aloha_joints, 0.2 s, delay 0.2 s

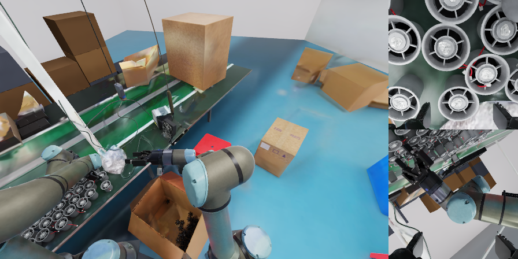R joints 110 -65 118 -233 -26 35, 364 231 336, 8 100 0, -82 7 57, 87. L joints 108 -80 120 -135 -105 73, 441 524 83, 15 -21 -97, 81 58 0, 77. Camera -89 -65 970, 69 -4 -72, -8 -100 -2
[1.893, -1.401, 2.103, -2.350, -1.827, 1.278, 0.88, 1.925, -1.133, 2.068, -4.064, -0.452, 0.608, 0.99]

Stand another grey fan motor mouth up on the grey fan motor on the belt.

[1.887, -1.395, 2.113, -2.367, -1.826, 1.273, 0.87, 1.925, -1.133, 2.068, -4.064, -0.452, 0.608, 1.00]
